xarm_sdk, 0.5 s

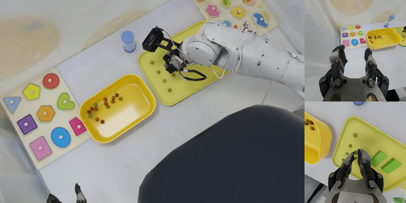R 423 -189 46, 27 30 -92, 44 -88 -16, 10. L 245 260 185, 92 -17 -34, -18 -98 0, 54. Camera 191 24 1025, 16 -10 -98, -55 -84 0
right.set_servo_cartesian([423.3, -188.8, 46.4, -169.9, -21.6, 22.8])
right.set_gripper_position(74)
left.set_servo_cartesian([245.0, 259.8, 185.1, -180.0, -70.1, -10.5])
left.set_gripper_position(383)

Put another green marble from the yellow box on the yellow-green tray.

right.set_servo_cartesian([423.0, -198.2, 22.8, -169.9, -21.3, 22.8])
right.set_gripper_position(148)
left.set_servo_cartesian([245.1, 259.8, 185.2, -180.1, -70.1, -10.5])
left.set_gripper_position(386)
